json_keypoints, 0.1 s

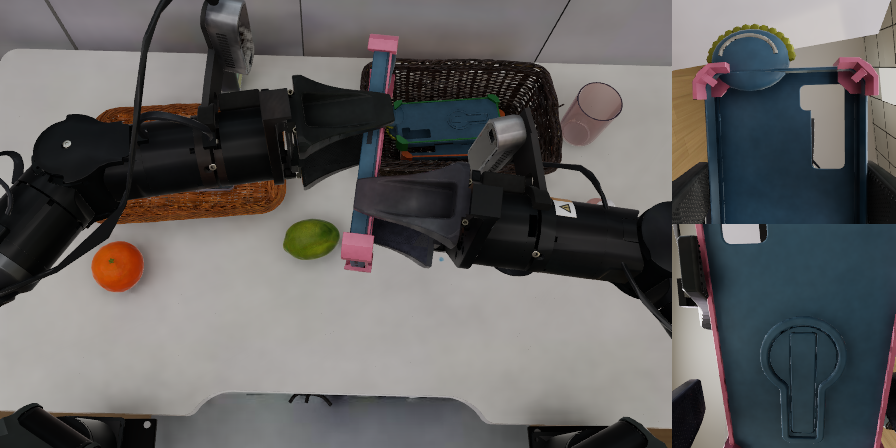R 175 -25 476, 11 99 2, 17 0 -98, 99. L 242 -25 481, 18 -98 0, -18 -4 98, 80. Camera 3 1 907, 35 0 -94, 2 -100 1
{"right": {"points": [161.6, -144.2, 473.5, 164.8, -24.9, 534.1, 185.3, -25.0, 417.3]}, "left": {"points": [221.3, 92.7, 481.4, 233.3, -27.1, 530.3, 251.7, -23.6, 432.0]}}

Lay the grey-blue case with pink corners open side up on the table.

{"right": {"points": [163.9, -144.8, 472.9, 167.8, -25.4, 533.7, 189.8, -26.2, 416.2]}, "left": {"points": [216.8, 93.3, 482.3, 229.2, -26.2, 511.1, 240.1, -24.5, 453.3]}}
